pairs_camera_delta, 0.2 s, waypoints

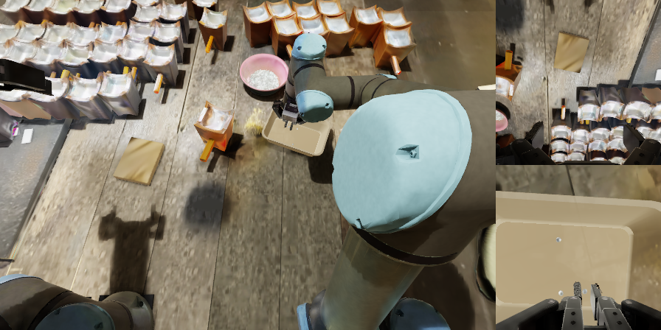R 138 -137 876, -2 42 91, -94 -31 13, 14. L -367 -124 425, -2 -7 100, -100 1 -2, 88. Camera 755, 1 -42 -91

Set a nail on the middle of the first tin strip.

R: position x=+1 y=+2 z=+3 rotation rx=+0.0 ry=+0.0 rz=-0.1 grip=+1
